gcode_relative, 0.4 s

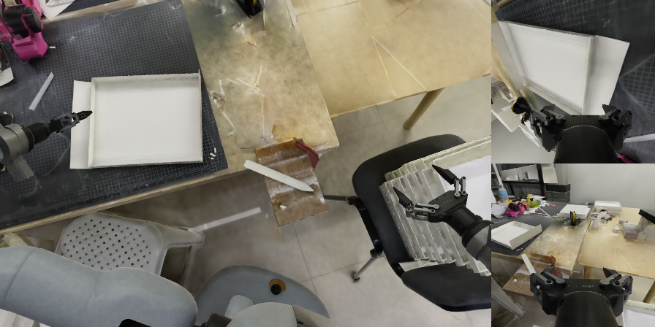R 452 -144 225, 56 66 -50, 77 -64 0, 102. L 337 692 73, 69 -18 -70, -36 75 -55, 102. Camera 113 122 1114, 25 10 -96, 37 -93 0

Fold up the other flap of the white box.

T2 G91 G1 X-4.9 Y12.5 Z-30.0 A-0.9 B-1.7 C-0.1 S101.6
